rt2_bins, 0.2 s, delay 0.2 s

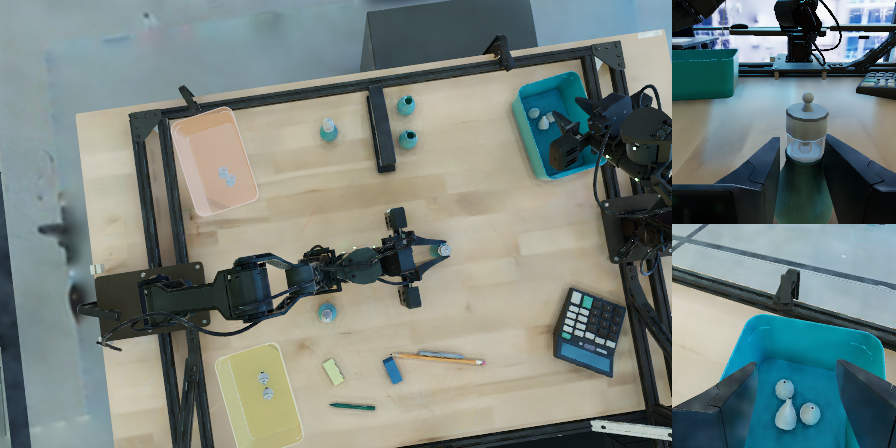R 231 -330 110, 75 29 -59, 37 -93 0, 44. L 13 -64 58, 2 -99 -11, -100 -2 -2, 22. Camera 34 131 1009, 6 -1 -100, -15 -99 0

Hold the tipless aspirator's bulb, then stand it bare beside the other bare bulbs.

0 128 128 129 129 129 129 107 128 128 128 128 128 128 238
